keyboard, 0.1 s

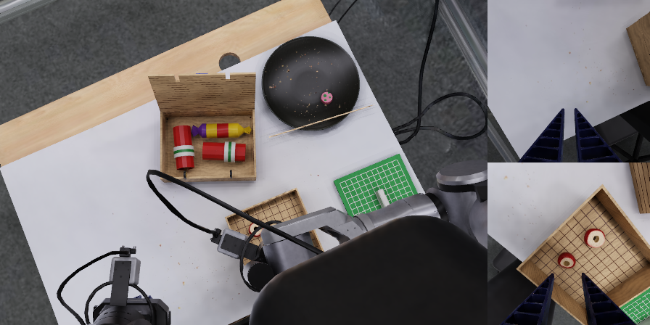R 53 1036 -7, -13 99 3, 34 1 94, 39. L -179 998 -81, 3 95 30, 100 -2 -1, 16. Camera 1129, 0 99 17, 100 0 0

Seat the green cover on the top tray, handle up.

R> d22 r4 w10 e4 l1 x5
